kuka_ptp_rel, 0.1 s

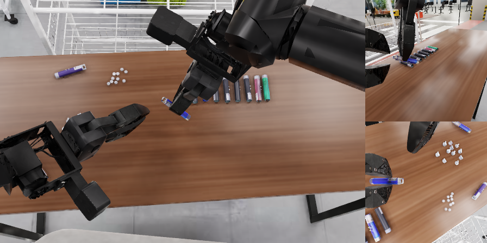R joints -82 -29 97 -85 -74 61 24, 461 -51 123, -5 36 -93, 89 -41 -21, 13. L joints -45 60 -85 -120 -39 8 -13, 428 17 155, 48 -72 -50, -23 44 -87, 19. Camera 145 -10 901, 34 -6 -94, -6 -100 5

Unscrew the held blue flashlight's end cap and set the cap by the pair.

R: PTP_REL {A1 -0.55, A2 -0.19, A3 1.05, A4 -0.91, A5 2.18, A6 -1.83, A7 1.60}
R: GRIP(0.0)
L: PTP_REL {A1 -0.46, A2 -0.59, A3 -0.63, A4 0.34, A5 -3.12, A6 -0.11, A7 -0.05}
L: GRIP(19.6)
